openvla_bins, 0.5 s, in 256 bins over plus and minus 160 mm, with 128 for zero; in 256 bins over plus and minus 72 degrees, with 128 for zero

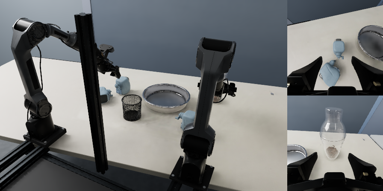R 340 -42 1121, 28 -7 96, 95 15 -26, 98. L -162 -111 1202, 37 39 84, 82 27 -50, 91. Camera 649, 0 -86 -50

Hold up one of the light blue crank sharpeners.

129 128 128 128 128 128 254 131 133 137 127 128 128 230
